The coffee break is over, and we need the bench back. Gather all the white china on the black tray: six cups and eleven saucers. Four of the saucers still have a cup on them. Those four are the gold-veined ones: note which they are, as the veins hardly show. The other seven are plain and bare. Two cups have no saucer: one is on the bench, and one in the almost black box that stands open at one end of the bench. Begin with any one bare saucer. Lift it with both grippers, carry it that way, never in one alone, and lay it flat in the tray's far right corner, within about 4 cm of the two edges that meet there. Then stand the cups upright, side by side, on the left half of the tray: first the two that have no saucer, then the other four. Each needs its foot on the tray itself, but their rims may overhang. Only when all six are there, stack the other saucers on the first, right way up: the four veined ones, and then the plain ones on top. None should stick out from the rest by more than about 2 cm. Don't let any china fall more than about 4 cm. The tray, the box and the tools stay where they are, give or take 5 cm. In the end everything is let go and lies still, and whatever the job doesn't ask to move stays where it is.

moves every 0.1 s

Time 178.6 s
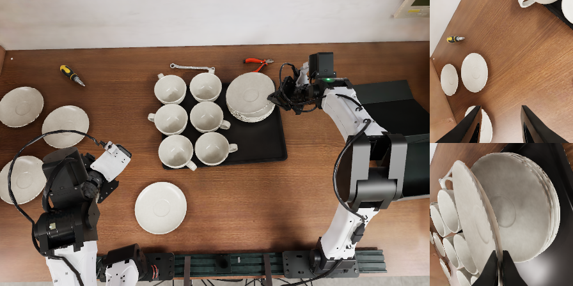C569 R538703363441572535565569467004 L426672305482574564566557452036

R498473503506500503497
R498473503506500503497
R498474503506500503497
R498480502505499502497
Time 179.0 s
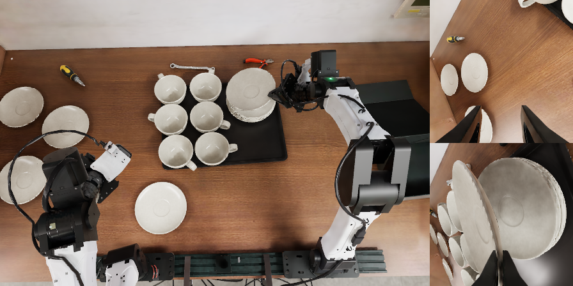C569 R538698364440570539564571470004 L426672305482574564566557452036

R498489501502499502497
R499497501
hold
hold
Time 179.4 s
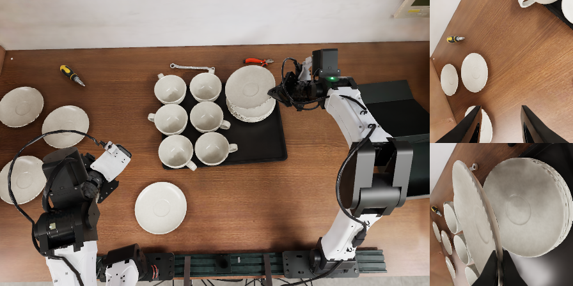C569 R538697364439569539563572471004 L426672305482574564566557452036

hold
hold
R501500502
R501501502
R501502501
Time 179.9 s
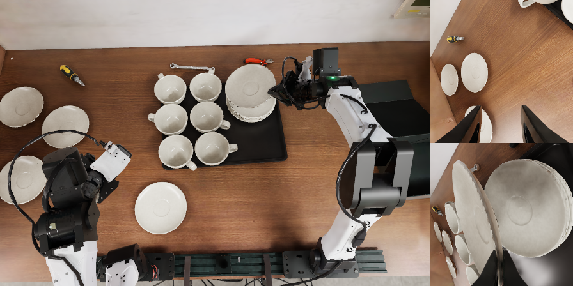C569 R538696364439569540563572471004 L426672305482574564566557452036

R500503500
R500503500
R501508501
R503513501498501499497
R504524502496501498497
R504534502494501497497
R503535502494501496497
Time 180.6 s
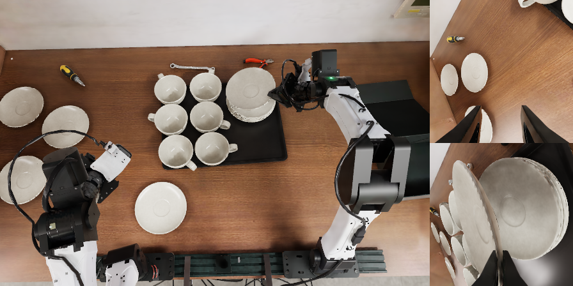C569 R538701364439570537563571468004 L426672305482574564566557452036

R503529502496502496497
R503517503498501497497
R502511502
R501510501
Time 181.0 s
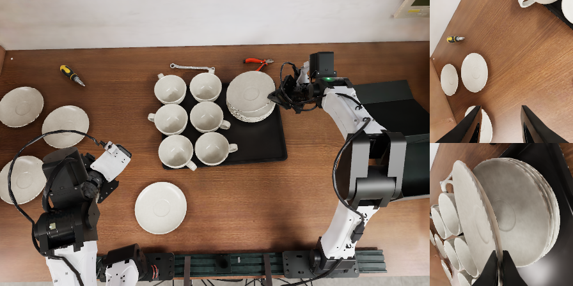C569 R539704364440572536564570466004 L426672305482574564566557452036

R501510501
R501510501
R501510501
R501508500
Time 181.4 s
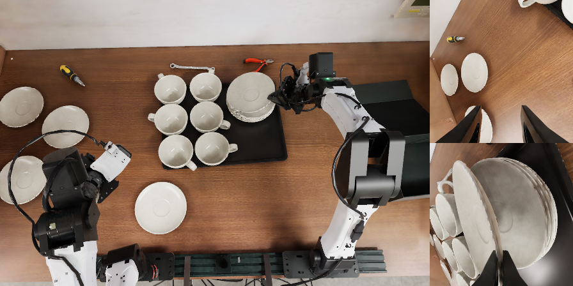C569 R539705364441572535564569466004 L426672305482574564566557452036

R501505501
R500503500
R500503500
R500503500
R500503500
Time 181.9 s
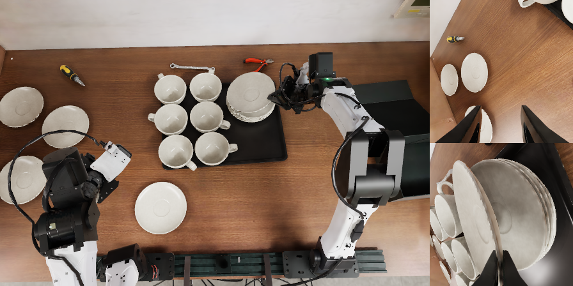C569 R539706365441573536564569466004 L426672305482574564566557452036

R500503499
R501503499
R501503499
R501503499
R500503499
R501503499
R501502499500500499540
R501502499500500499540
R500502499500500500534
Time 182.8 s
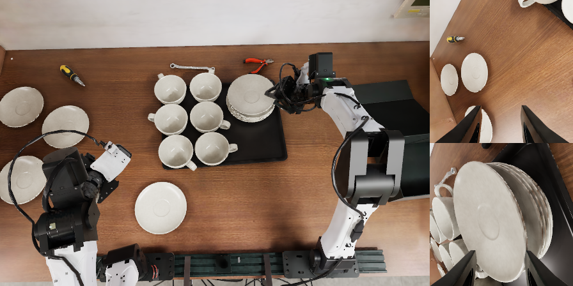C569 R540706365443573537565568466045 L426672305482574564566557452036

R499500498500500501511
R498501497499500501505
R498501496
R499501497
R499501497
R503486497501500501500
R506472497503500501500
